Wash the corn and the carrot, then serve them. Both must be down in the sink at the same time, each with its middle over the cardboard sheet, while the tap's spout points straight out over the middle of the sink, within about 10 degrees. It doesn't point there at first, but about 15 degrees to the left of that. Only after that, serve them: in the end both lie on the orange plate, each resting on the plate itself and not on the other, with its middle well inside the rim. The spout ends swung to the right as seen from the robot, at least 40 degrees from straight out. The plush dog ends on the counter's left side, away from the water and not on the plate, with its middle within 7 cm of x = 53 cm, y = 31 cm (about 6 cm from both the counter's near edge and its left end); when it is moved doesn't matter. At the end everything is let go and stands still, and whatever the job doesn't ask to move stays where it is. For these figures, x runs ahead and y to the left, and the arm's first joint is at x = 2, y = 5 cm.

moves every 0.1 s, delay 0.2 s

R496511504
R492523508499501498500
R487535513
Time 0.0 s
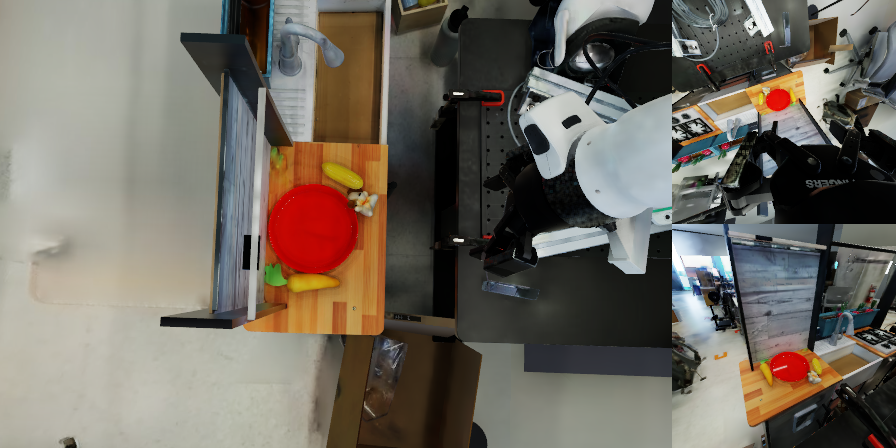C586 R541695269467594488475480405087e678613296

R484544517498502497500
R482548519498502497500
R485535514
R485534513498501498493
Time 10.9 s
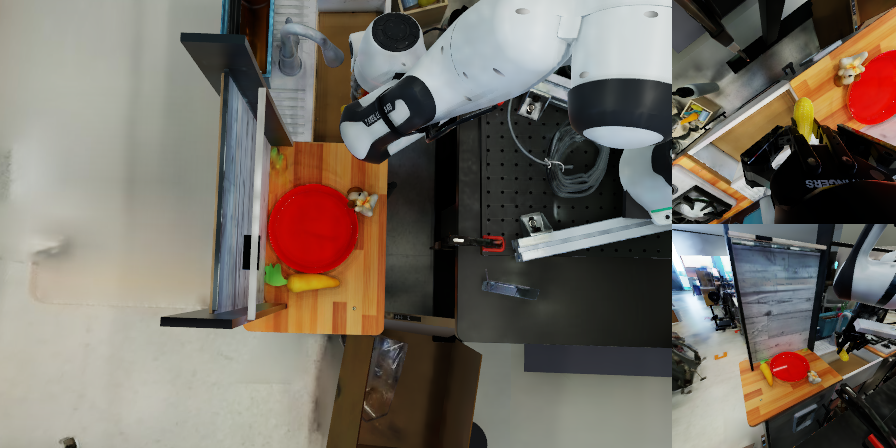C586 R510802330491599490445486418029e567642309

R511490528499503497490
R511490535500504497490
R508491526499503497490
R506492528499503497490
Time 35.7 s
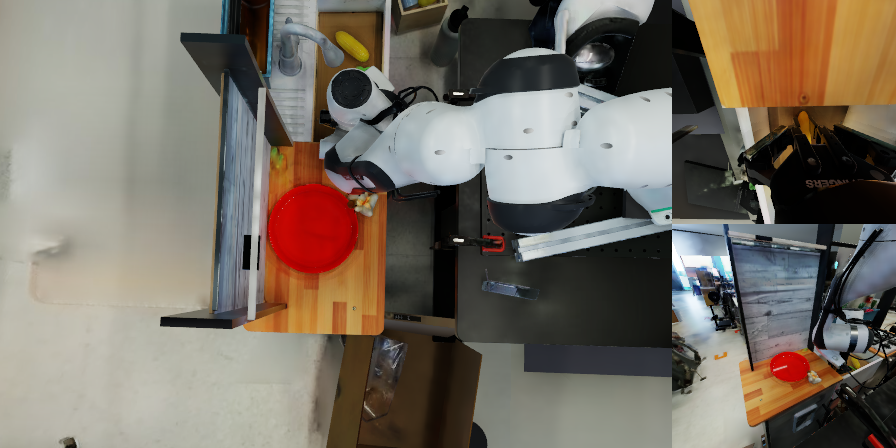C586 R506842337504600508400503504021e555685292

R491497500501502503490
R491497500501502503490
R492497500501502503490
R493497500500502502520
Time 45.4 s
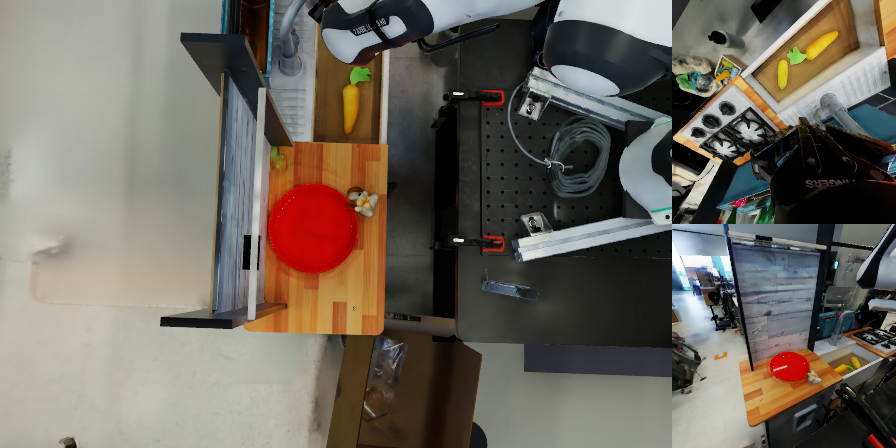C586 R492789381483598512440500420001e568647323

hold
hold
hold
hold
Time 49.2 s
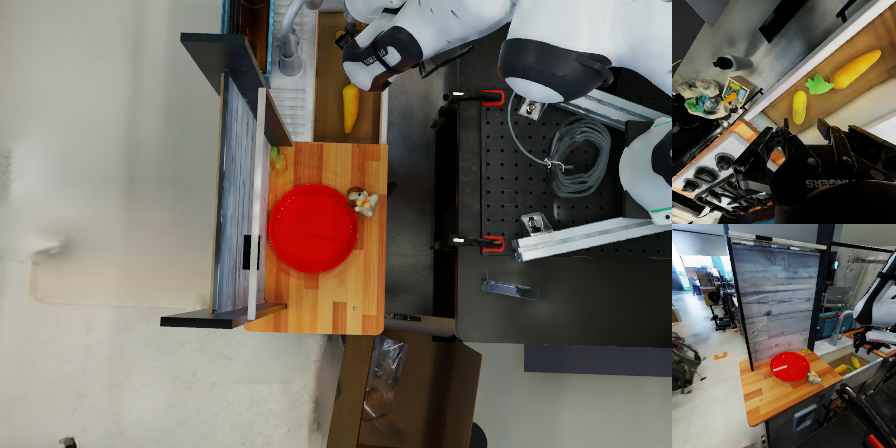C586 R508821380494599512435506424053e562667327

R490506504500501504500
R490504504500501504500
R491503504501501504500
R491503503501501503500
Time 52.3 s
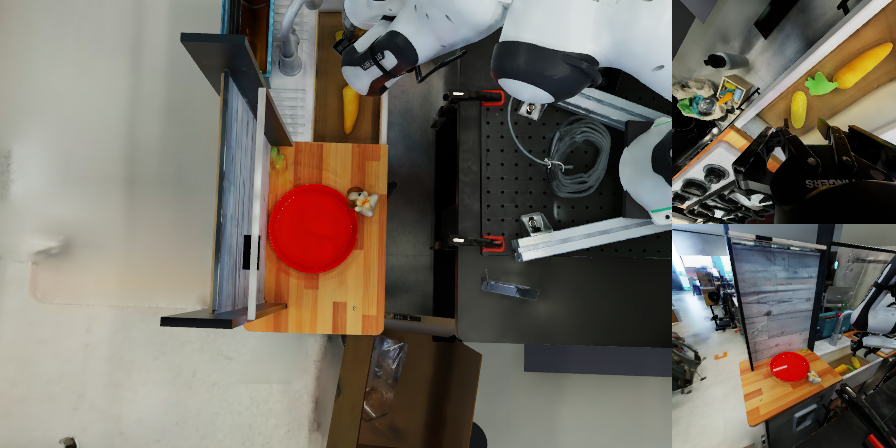C586 R507828380492599512434504425053e561674329

R493526505
R493523505
R494520504
R494518504
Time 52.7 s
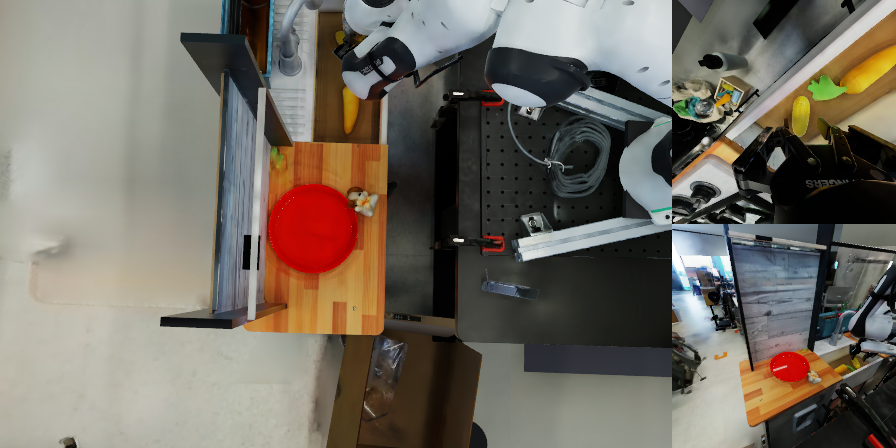C586 R507835380492599512435504424053e561680329

R495517504
R495517504
R496518504
R496516503
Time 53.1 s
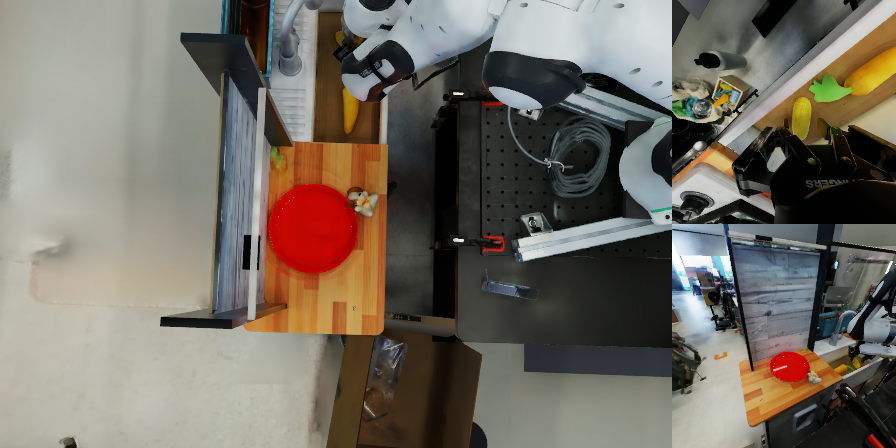C586 R507838381492599512435504424053e561684329

R496513503
R496510503
R496508503
R496507503
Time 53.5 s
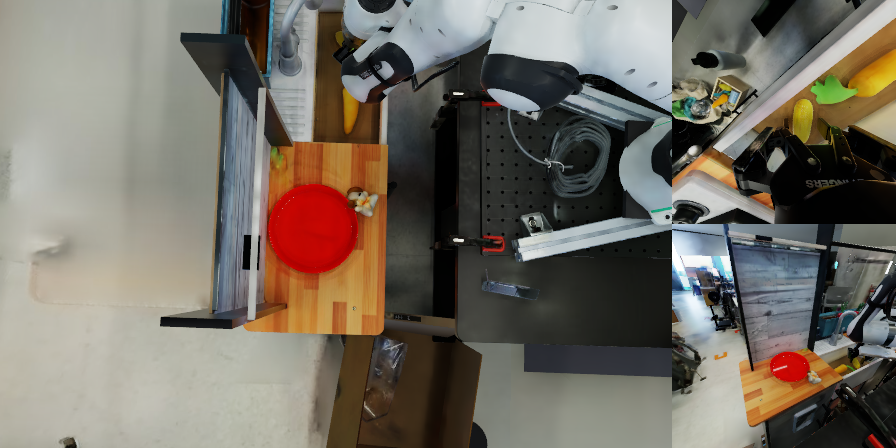C586 R507840381492599512435504424053e561686330

R497507502
R498506502
R499504501500501501460
R499501501500501500460
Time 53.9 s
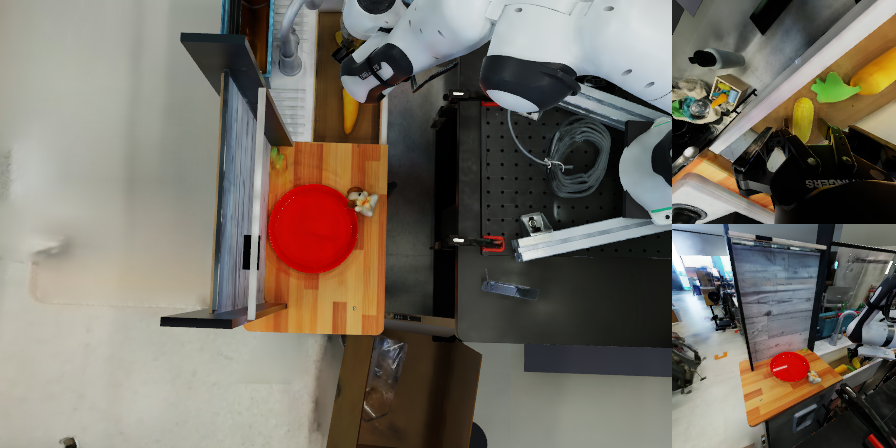C586 R506841381491599513434504425053e562688330

R500499500500500500460
R500498500500500500460
R501498499500500500469
R501498499500500500471
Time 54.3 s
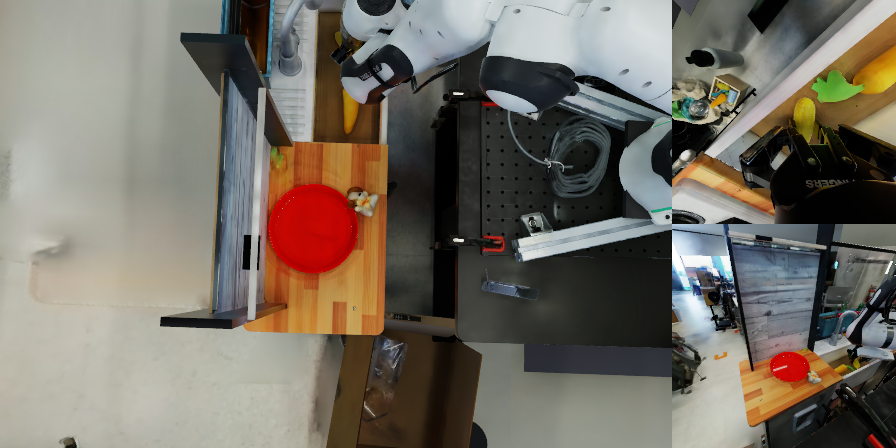C586 R505842382491599513434503425031e562689330

R501498499500500500471
R502498499500500500472
R502498499
R502498499
R502499499
R502499499
R502499499
R502498499
R502498499
R502498499
R501498499
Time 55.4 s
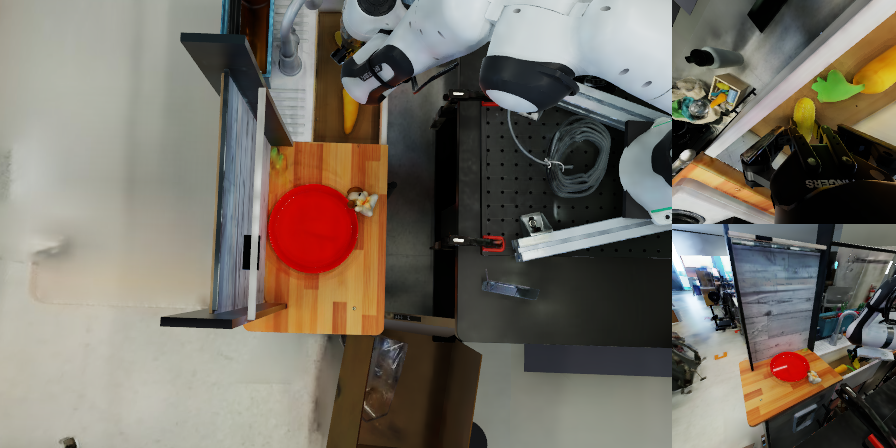C586 R505842382490599513434503425029e562689330

hold
hold
hold
hold
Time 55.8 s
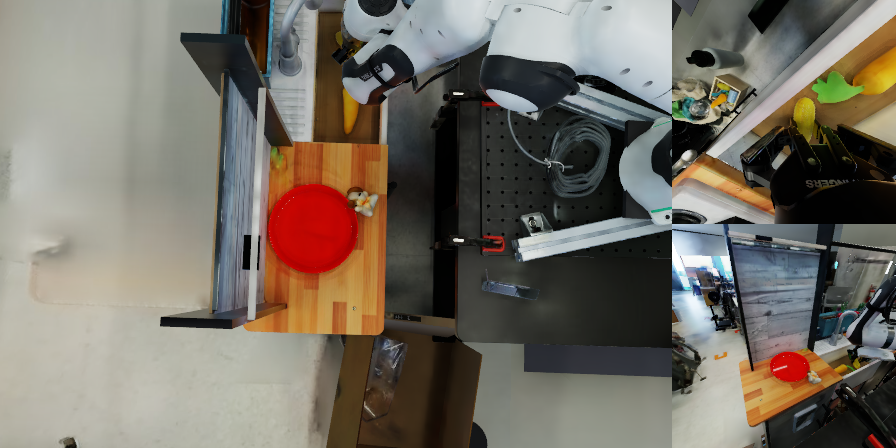C586 R506842381490599513434504425029e562689330

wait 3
R500488500
R500476500
R500454500
R501437500
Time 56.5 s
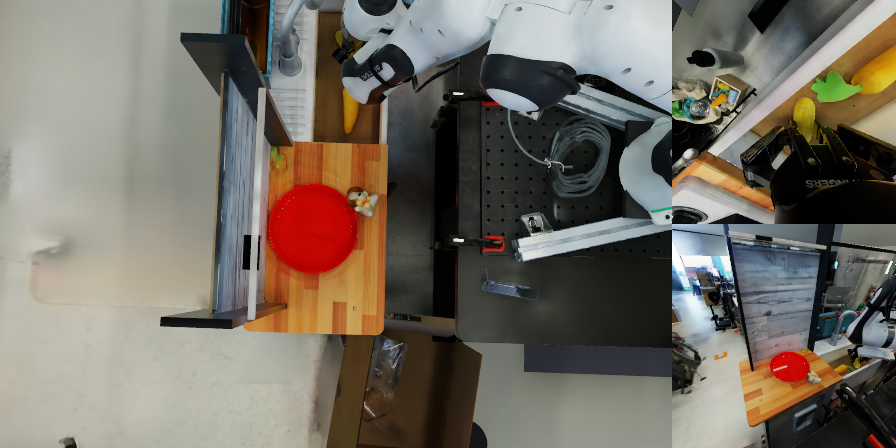C586 R505841382490599513434503425029e562687330

R502425498
R505419495
R506423480499498497490
R507430465498497497490
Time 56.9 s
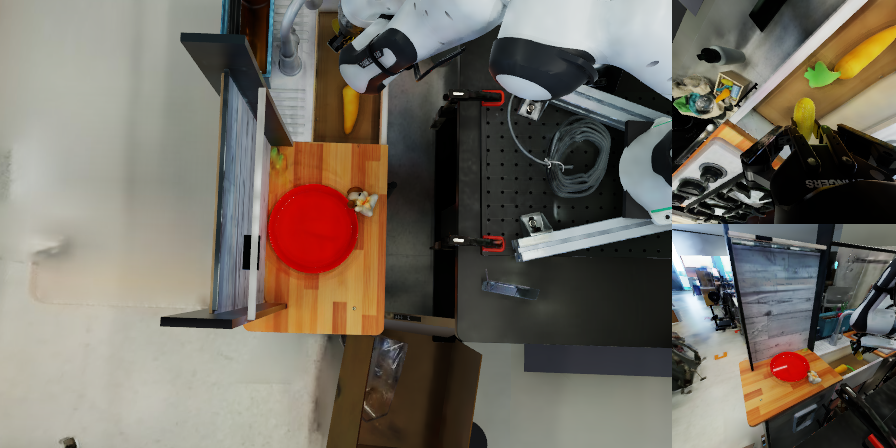C586 R503825383488598514433502426029e562674329

R506452453498497497490
R505471447499497497490
R505486448499498497490
R504494465
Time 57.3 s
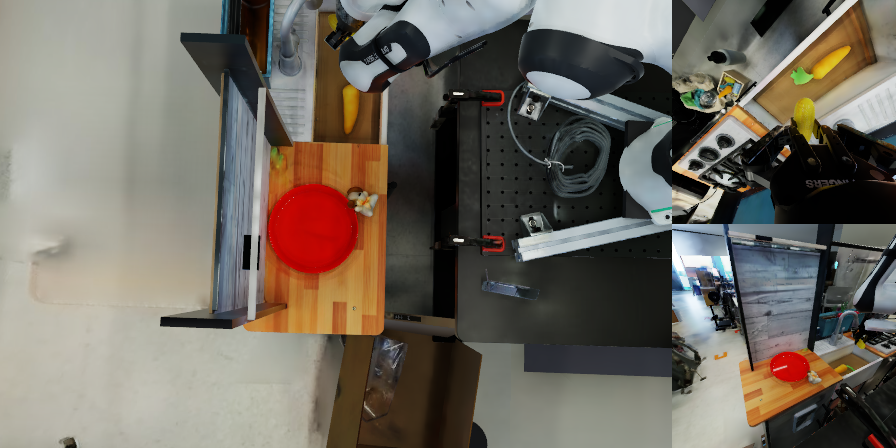C586 R502806374488599512435501424029e564656324

R501497470
R497497471502500500490
R494496466
R494496474
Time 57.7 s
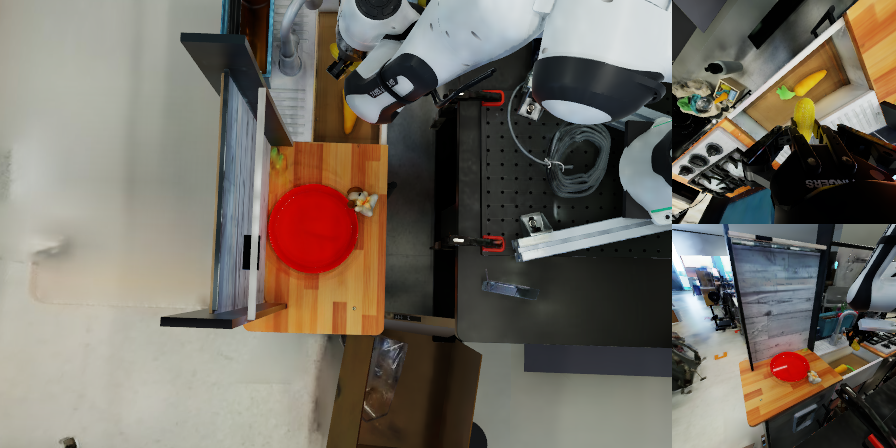C586 R503805359490599510438502422029e564650316

R493496471502500501490
R492496470
R491496465501500501490
R492496475
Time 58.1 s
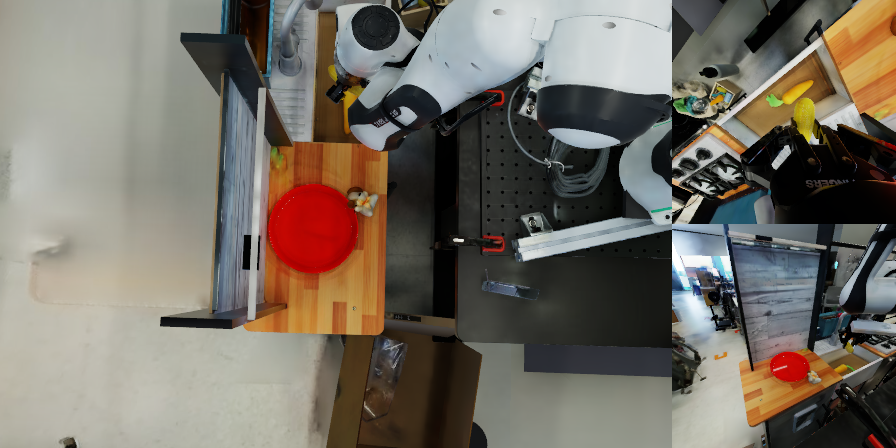C586 R502805348490599510440502420029e564649310

R491496472
R491496470501501502490
R490496464
R491496473
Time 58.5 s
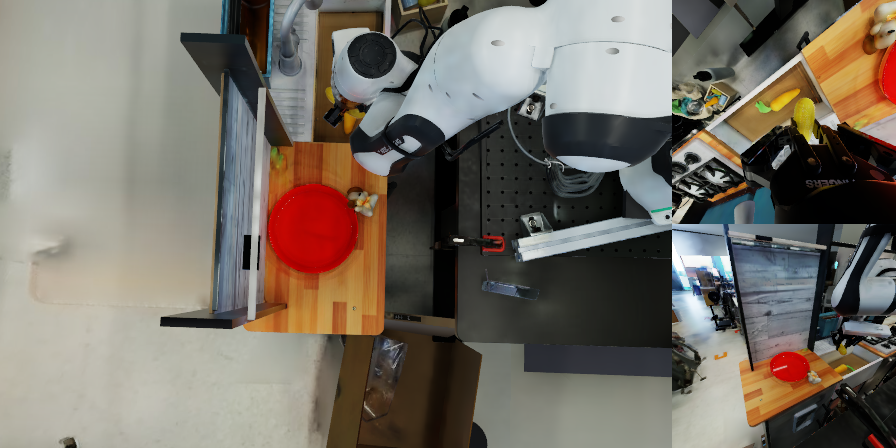C586 R501805337491599509441502419029e563648304

R490496470502501502490
R490496469502500502490
R489497464
R490497474
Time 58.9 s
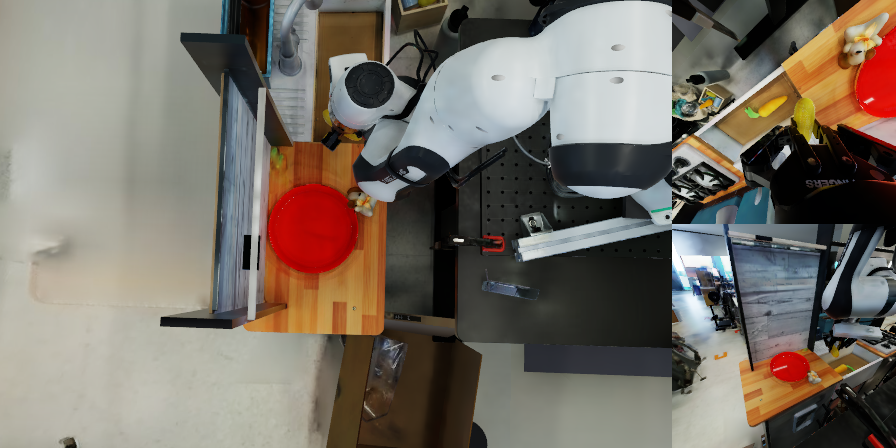C586 R500804326490599509443501418029e563648298

R490497472501501502490
R489497470
R488497465501500502490
R489497473
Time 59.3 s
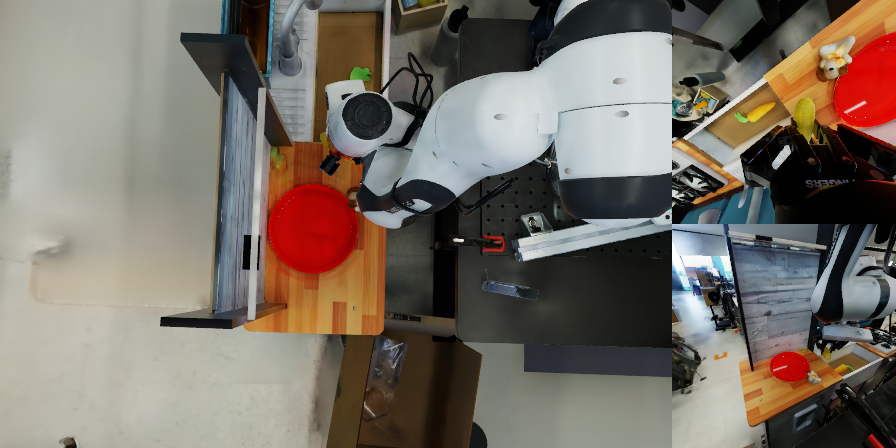C586 R499804314490599508444501417029e564648291

R489497470
R488497468501501502490
R487498463
R488498472
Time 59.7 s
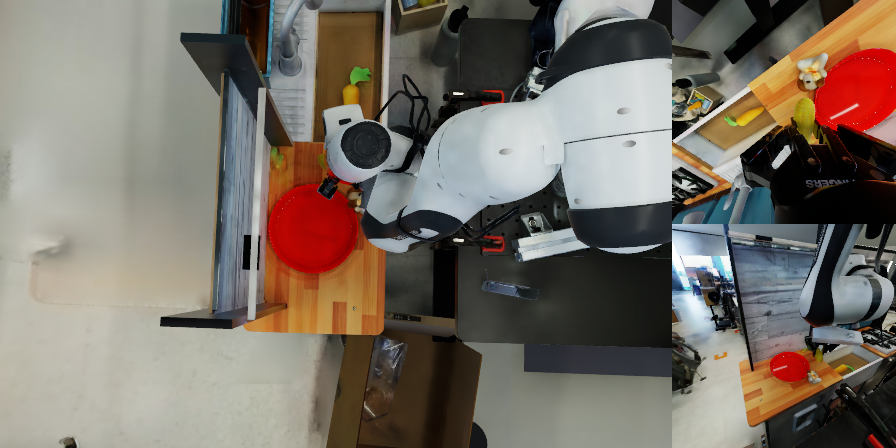C586 R498804304489599508446501416029e565648284

R486502469500501501490
R484505468500500501490
R483508466
R482517472
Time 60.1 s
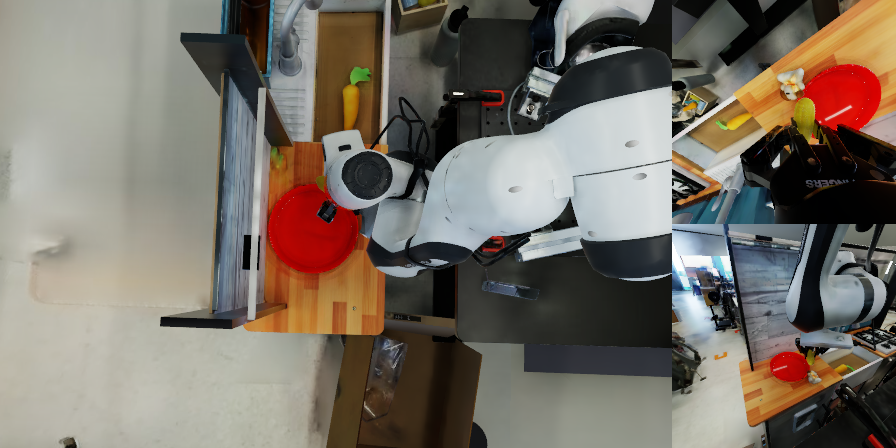C586 R497803293488599508447500415029e566648278

R482525481
R482529490
R482529496
R483525498
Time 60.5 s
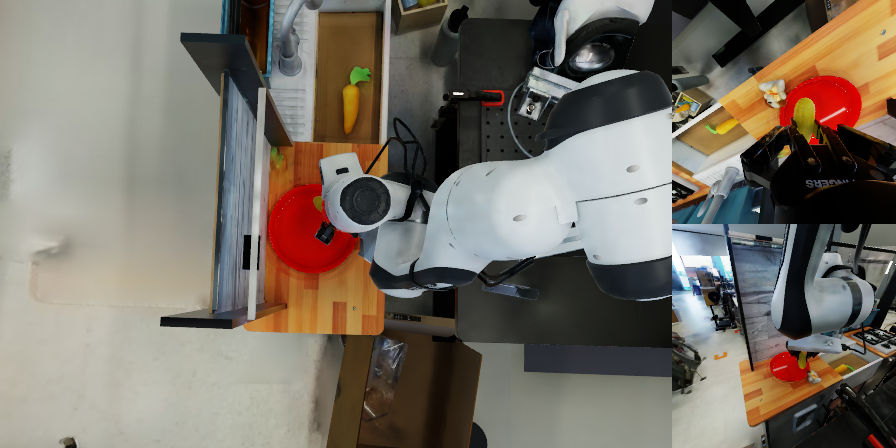C586 R496805284487599507448500414029e567650274

R483521498
R484519498
R484518498
R485518499
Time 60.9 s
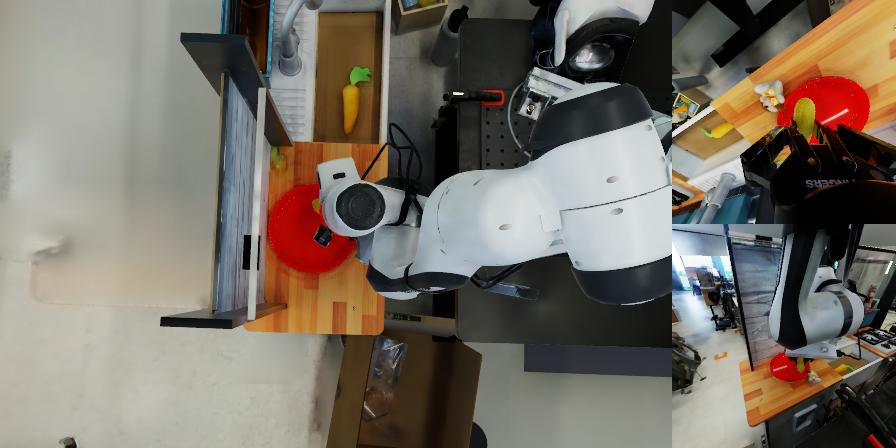C586 R495811284488599508448501414029e565655272

R485518499
R486517499
R486514499
R486511499
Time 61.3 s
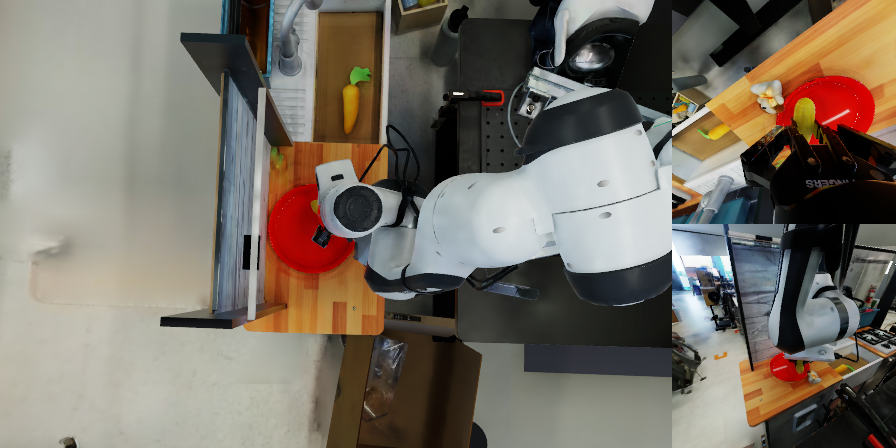C586 R494814284488599509448501414029e564657272

R487509499
R487508499
R489507499499501501516
R491505499500500500516
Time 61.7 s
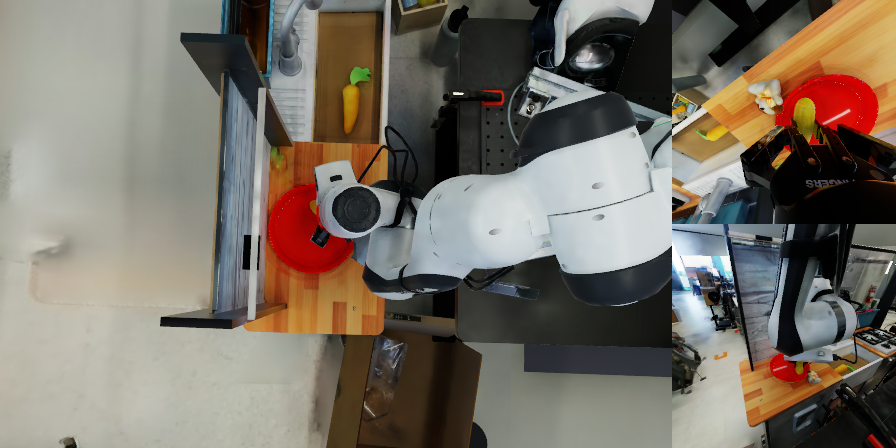C586 R494815284488599509448501415029e563659272

R495503499500499500516
R498501499500499500509
hold
R501498500
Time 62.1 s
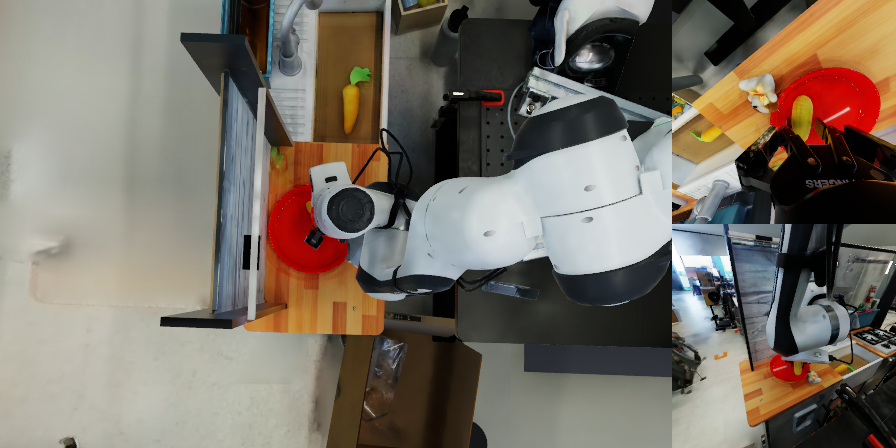C586 R491817283487599508447500415045e563662272

R502498501
R502498501
R502498501
R502498501
R502498501
R502498500
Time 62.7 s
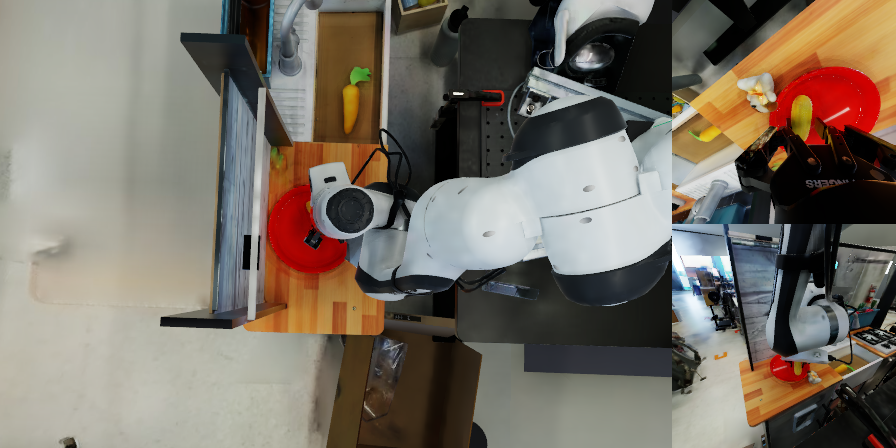C586 R491817283487599508447500415045e563662272

R502498500
R502498500
R502498500
R502498500
R502498500
R502498500
R501498500
R501498500
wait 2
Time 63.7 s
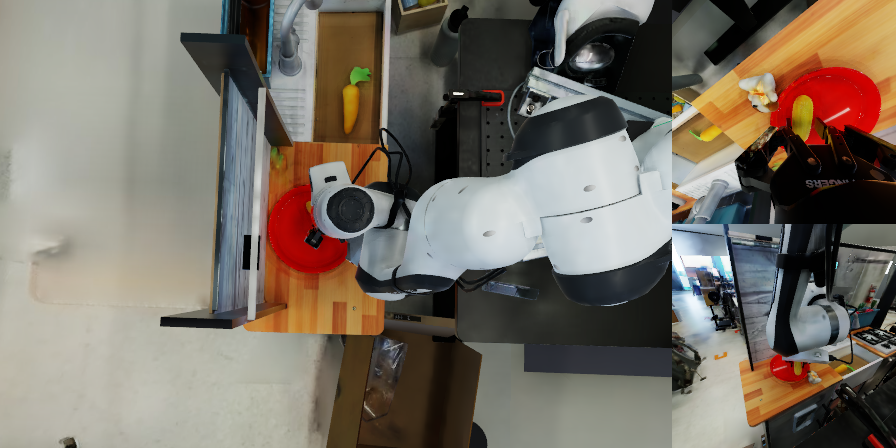C586 R491817283487599508447500415045e563662272

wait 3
R502487500
R504474500
R507464510500505500500
R511458520500511499500
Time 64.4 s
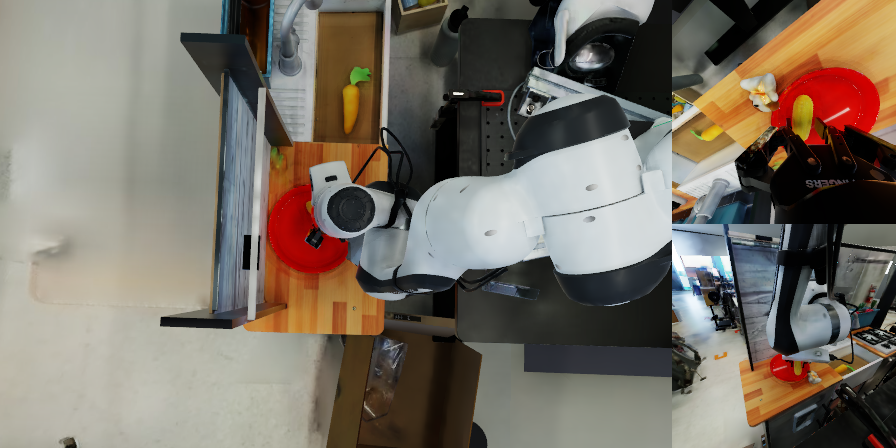C586 R491816284487599508447500415045e563660272

R514467533500518499500
R515478541500522499500
R512490533500519499500
R510498534500519500500
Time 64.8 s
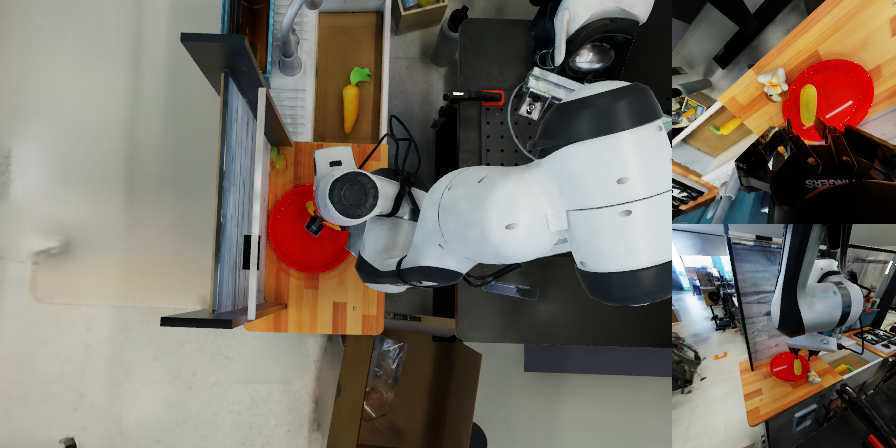C586 R493806290488599510439501421045e566652272

R508502536500521500500
R506503532500519500500
R505503537500520500500
R504504540500521501500
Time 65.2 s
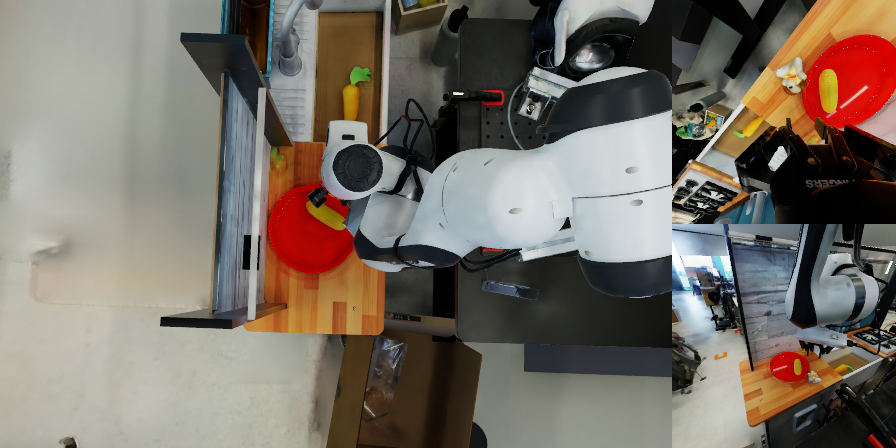C586 R497804301491599512425502433045e566650275

R502504535500519501500
R503505538501520501505
R503506540501522500505
R502507535501519500500
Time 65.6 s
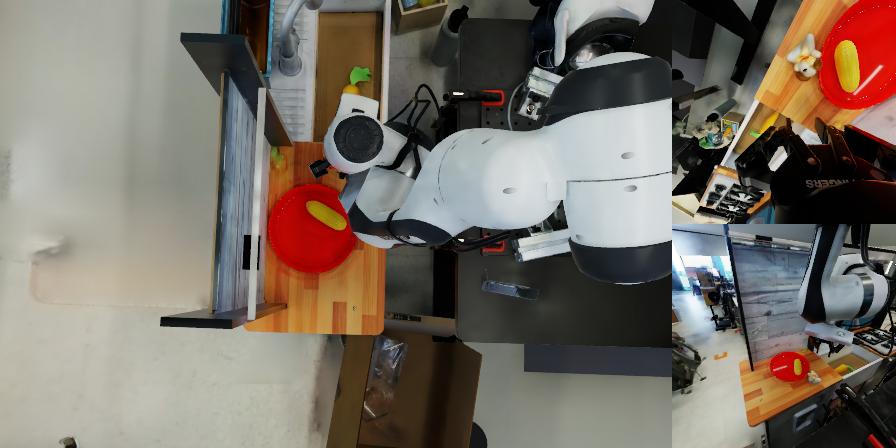C586 R499803313494599514414502448045e565650278

R501508538501520501500
R500510541501521501500
R499510537501519501500
R498511541501520501500
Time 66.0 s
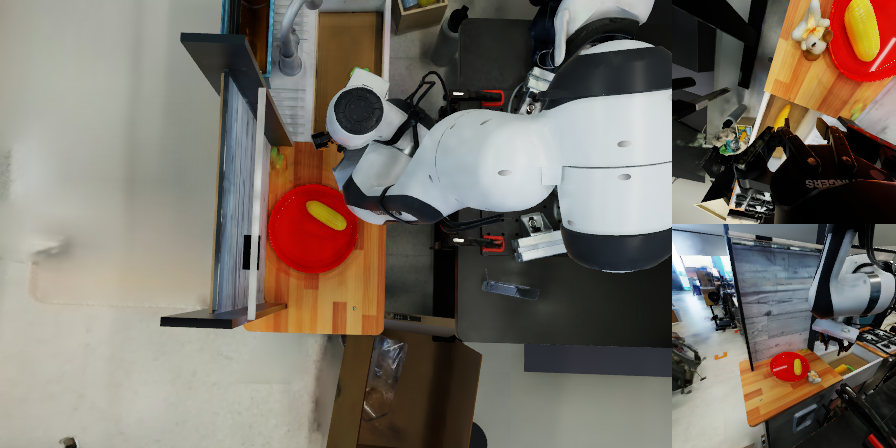C586 R502803324498599515406503466050e564650281

R496511543501521501500
R494511536501518501500
R494517537502520501500
R494523536502523501500
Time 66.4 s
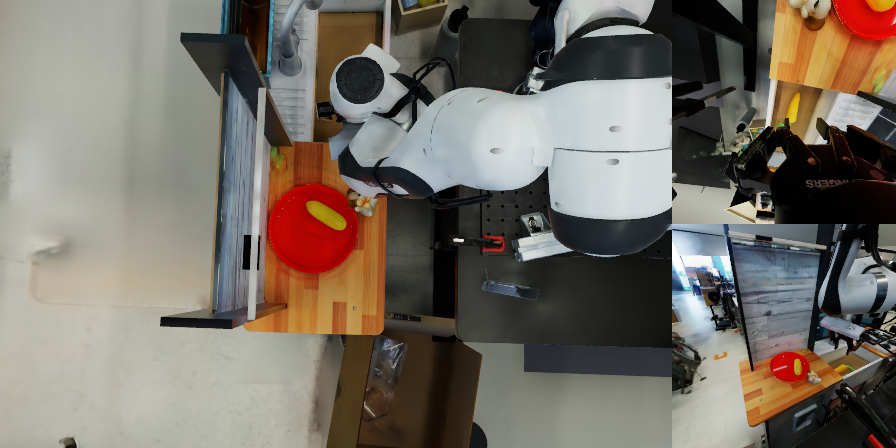C586 R506803336501599515401503485050e563651285

R493533531502518501500
R491539524502511501500
R490541518502506501500
R489538512501503501500
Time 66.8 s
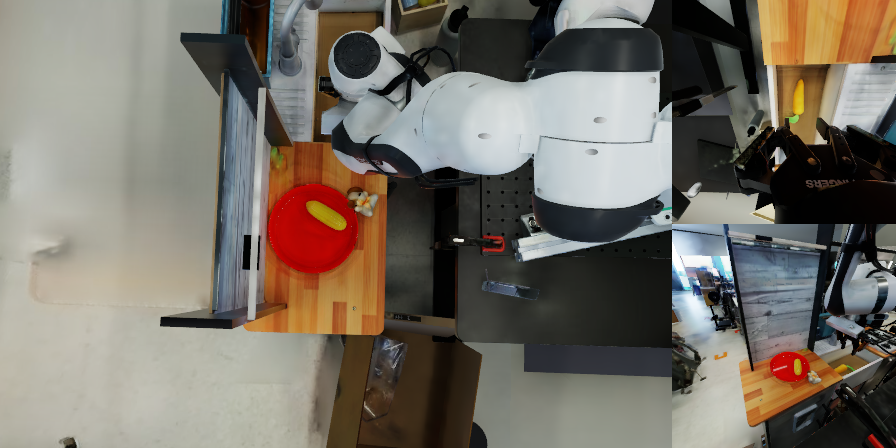C586 R507807345504599515400504503050e561655288

R488534509
R487525507
R487522506501502502500
R487520504501502503500
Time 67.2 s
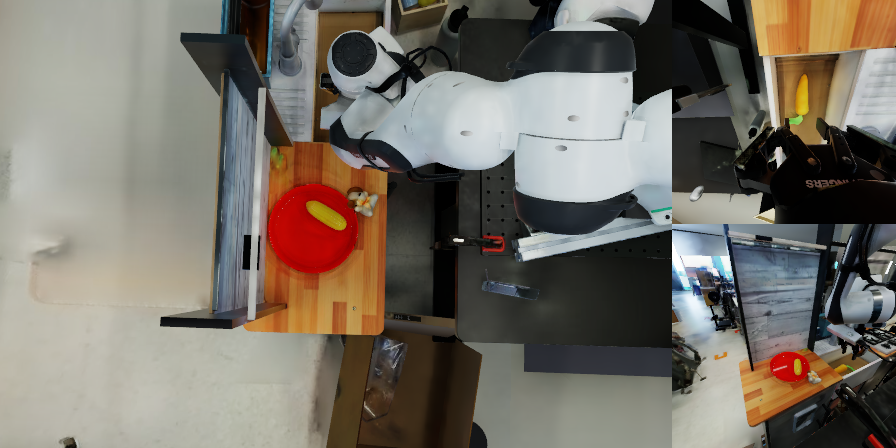C586 R508814348506599515400505506050e558662290

R487520503501502503500
R488521503501502503500
R489522504501502502500
R489522505501502503500
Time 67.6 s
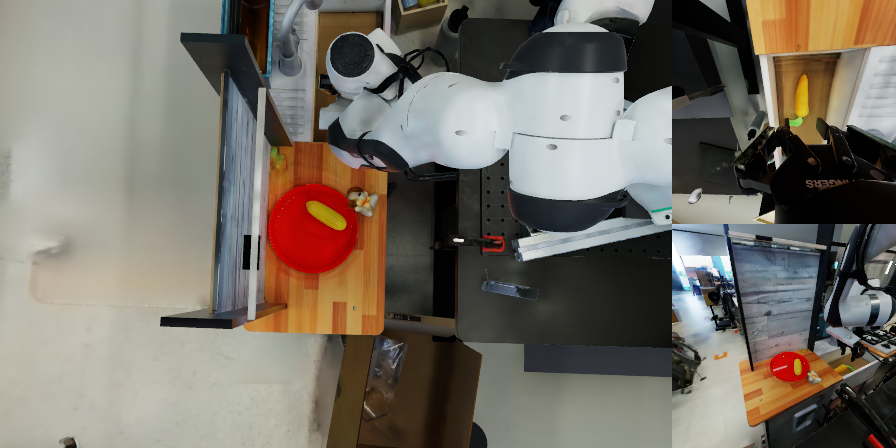C586 R508817348506599515400505506050e558665291

R489519504502501503500
R489516504502501503500
R489513504502501503500
R489512504502501503500
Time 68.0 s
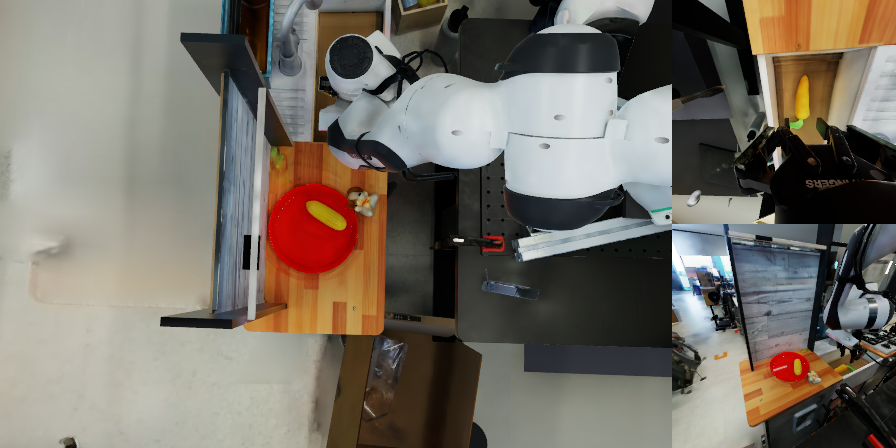C586 R508820348506599515400506506050e557667291

R489511504502502503500
R490511504502502503500
R492511504
R495509504
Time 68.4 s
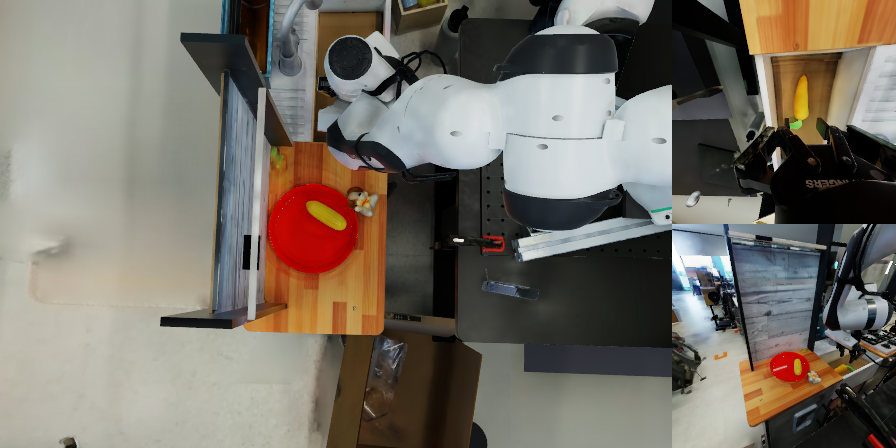C586 R506820349506599515400505506050e557668291

R497505503
R498501502
R499498500
R500497499
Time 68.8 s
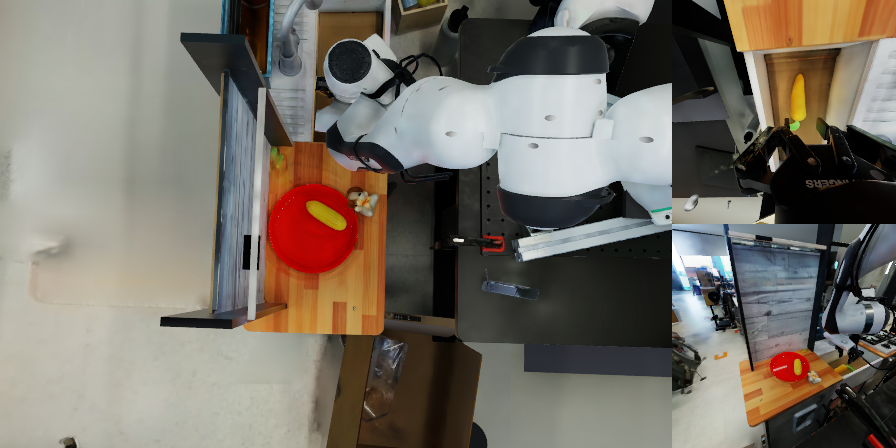C586 R505823350504599516400503508050e556671292

R501497499
R502497499
R502497499
R502497499
R502497499
R502497499
R502497499
R502498499
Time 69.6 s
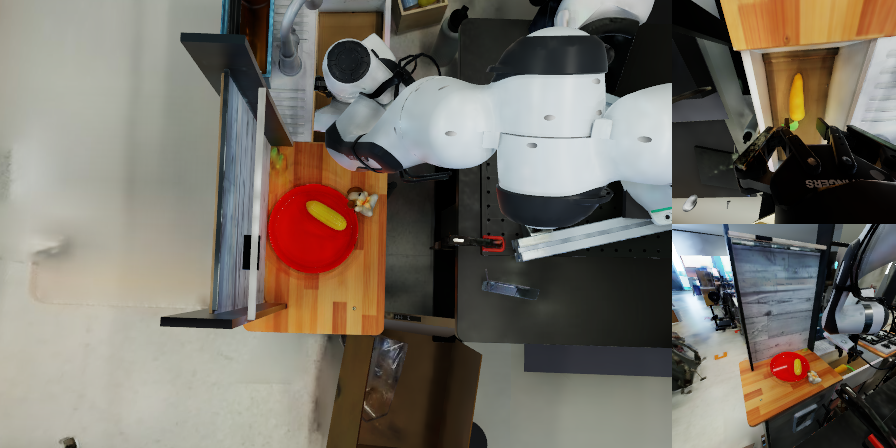C586 R504824350504599517400503508050e556671292

R502498499
R503498499
R503499499
R502499499
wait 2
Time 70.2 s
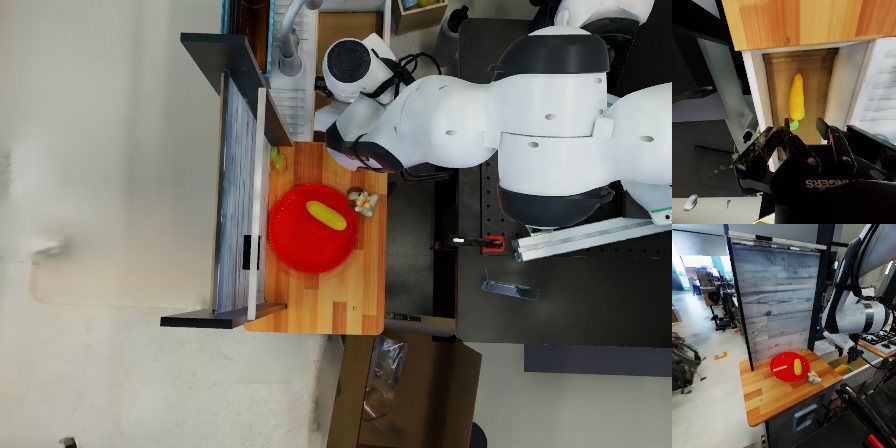C586 R505823350504599517400503508050e556671292

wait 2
R501509495499499498500
R502518492499498496500
R501529492499499496500
R499536495
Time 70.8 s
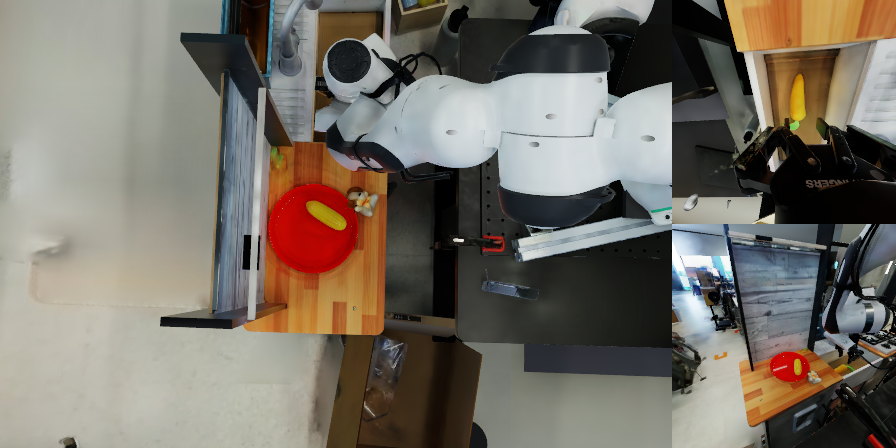C586 R505823349505599516400504507050e556671292

R496534500
R495534503
R494532504
R492530505
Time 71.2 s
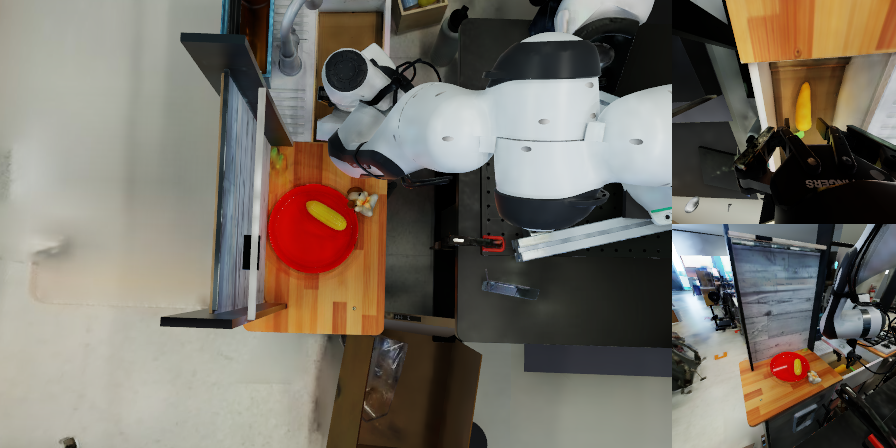C586 R507829346508599515400507507050e556675292

R492527505
R492523505
R492522505
R492521505
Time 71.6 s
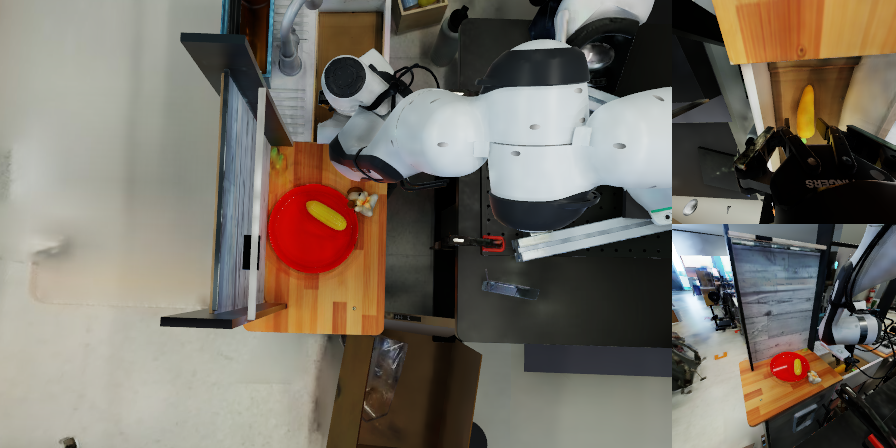C586 R507834346509598515401508507050e555680292

R492521505
R493521505
R494519505
R494517504
